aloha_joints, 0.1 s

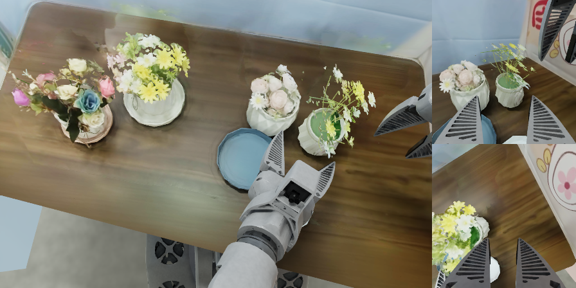R joints 87 11 168 -124 -139 -37 -10, 365 -249 161, 0 2 -100, -65 -76 -2, 56. L joints 99 12 40 -153 13 63 -5, 369 -104 96, 69 -53 -50, -60 -80 3, 102. Camera 211 110 648, 31 -7 -95, -5 -100 6
[1.719, 0.203, 0.690, -2.672, 0.223, 1.099, -0.090, 0.85, 1.525, 0.185, 2.926, -2.165, -2.420, -0.645, -0.167, 0.46]

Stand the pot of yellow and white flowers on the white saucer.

[1.621, 0.176, 0.742, -2.621, 0.254, 1.155, -0.117, 0.85, 1.525, 0.184, 2.926, -2.165, -2.420, -0.645, -0.167, 0.46]
